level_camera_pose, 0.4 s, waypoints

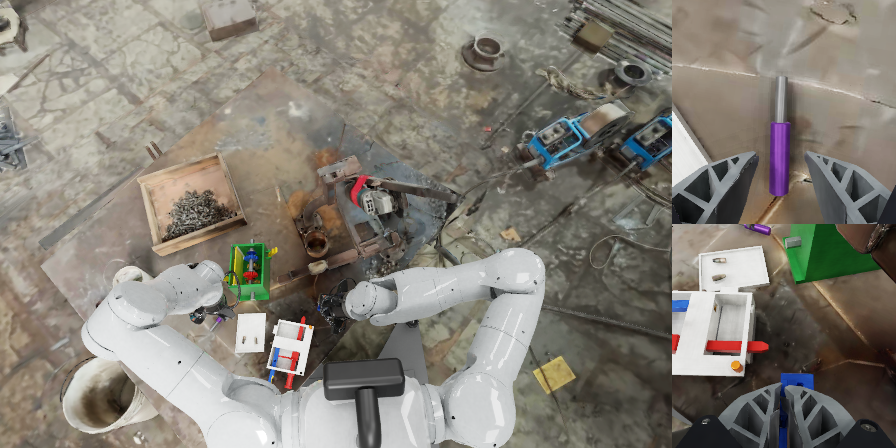R -39 1077 210, -53 84 11, 19 0 98, 5. L -380 1184 216, -9 99 -15, -85 0 53, 33. Camera 1213, -1 91 41, 100 1 0
R490769302447584511519500598005 L405796304491599485415500553033

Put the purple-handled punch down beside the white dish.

R490769302447584511519500598000 L405799304492599485415501553029
